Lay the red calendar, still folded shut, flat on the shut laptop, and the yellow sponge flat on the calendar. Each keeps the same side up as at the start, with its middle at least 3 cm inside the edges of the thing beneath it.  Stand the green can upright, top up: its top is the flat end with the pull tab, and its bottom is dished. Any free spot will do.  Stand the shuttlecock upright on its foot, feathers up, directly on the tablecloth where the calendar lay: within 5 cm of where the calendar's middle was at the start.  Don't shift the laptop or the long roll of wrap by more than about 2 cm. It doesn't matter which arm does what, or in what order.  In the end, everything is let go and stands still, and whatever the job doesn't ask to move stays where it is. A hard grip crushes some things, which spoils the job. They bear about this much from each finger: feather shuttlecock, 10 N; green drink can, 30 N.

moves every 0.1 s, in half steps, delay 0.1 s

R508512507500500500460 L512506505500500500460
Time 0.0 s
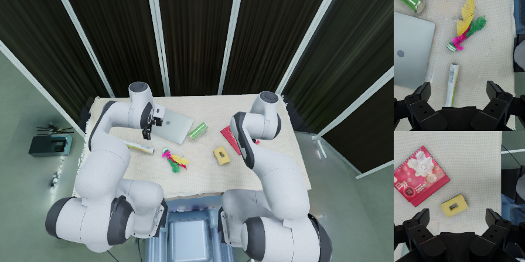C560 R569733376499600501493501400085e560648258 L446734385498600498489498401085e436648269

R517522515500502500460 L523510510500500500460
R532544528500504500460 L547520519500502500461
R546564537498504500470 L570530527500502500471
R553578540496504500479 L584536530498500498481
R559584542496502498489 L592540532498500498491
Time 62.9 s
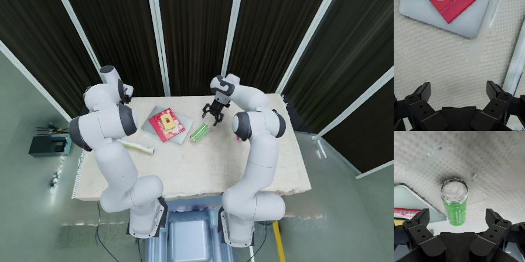C560 R523787434456575450573498432085e567678363 L393768444501600500494500400085e425651343

R496504502
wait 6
R498504498
R494510496500498500500
R485524487500494500500
R477538478500492498500
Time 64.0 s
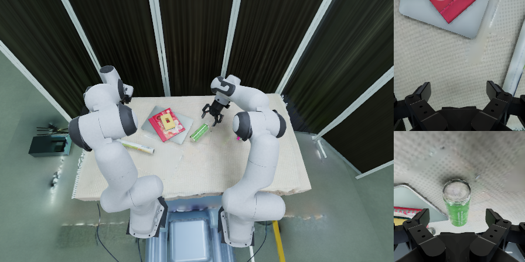C560 R522788434454574451573500432085e567679364 L393768444501600500494500400085e425651343

R474548472500494498500
R472554468500494498500
R476550468
R480544471
R486532477
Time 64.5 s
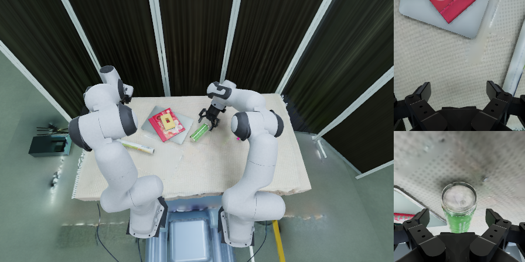C560 R517796429455573449574500433085e566681365 L393768444501600500494500400085e425651343

R489522483
R495512490
R498506494
R500502496
hold
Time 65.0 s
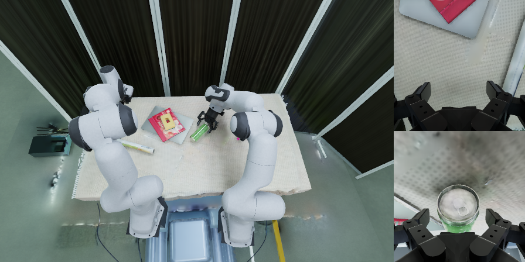C560 R515799427455573449575500434085e565681365 L393768444501600500494500400085e425651343

R500500498502498498469
R500500498502498498469
R502498498500500498472
R504498498500500498482
R506498498500500498491
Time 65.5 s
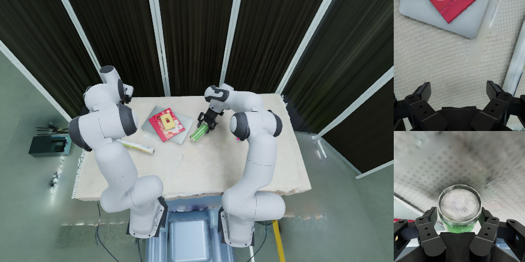C560 R515800427455574449575500434058e565681365 L393768444501600500494500400085e425651343

R504498498
R504498498
R502498498
hold
hold
